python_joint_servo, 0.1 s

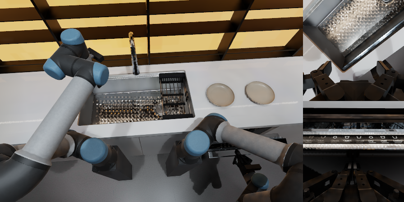R joints -321 -40 124 -112 -54 -163, -5 -612 -125, 93 0 -37, 0 -100 0, 1. L joints -204 -116 115 -88 -89 17, 334 256 316, -1 3 -100, -65 -76 -1, 85. Camera -197 -16 1027, 48 -3 -87, -7 -100 0
right.servo_j([-5.605, -0.693, 2.169, -1.954, -0.948, -2.853])
right.gripper.move(0.001)
left.servo_j([-3.558, -2.019, 2.006, -1.541, -1.551, 0.290])
left.gripper.move(0.085)

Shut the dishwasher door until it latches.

right.servo_j([-5.578, -0.713, 2.207, -1.989, -0.928, -2.826])
right.gripper.move(0.000)
